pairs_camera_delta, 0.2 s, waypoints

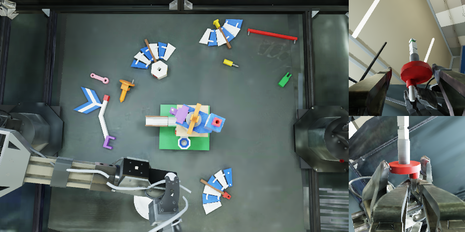R 46 272 275, -98 16 -15, 4 -53 -84, 8. L 26 295 271, 18 75 -63, 51 48 71, 55. Camera 694, -2 -9 -100

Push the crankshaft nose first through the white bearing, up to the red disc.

R: position x=+0 y=+0 z=+0 rotation rx=+0.0 ry=+0.1 rz=+0.1 grip=-8 | L: position x=+4 y=+1 z=+3 rotation rx=-0.1 ry=-0.7 rz=-0.2 grip=+1
